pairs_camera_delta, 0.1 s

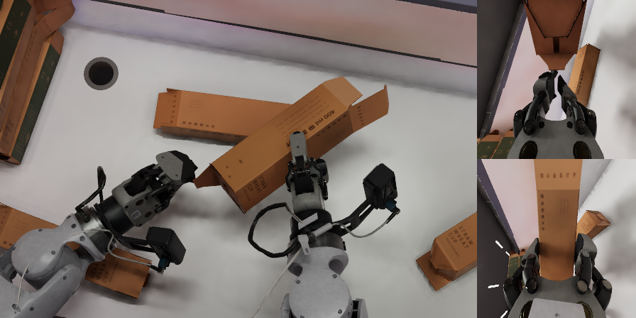R 92 -13 1120, -6 -85 53, 25 50 83, 67. L -76 11 1153, 81 -57 13, 23 51 83, 0. Camera 1293, 0 -20 -98

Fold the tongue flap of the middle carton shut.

R: position x=+0 y=+0 z=+0 grip=-4 | L: position x=+17 y=+16 z=-17 rotation rx=+0.0 ry=+0.2 rz=+0.0
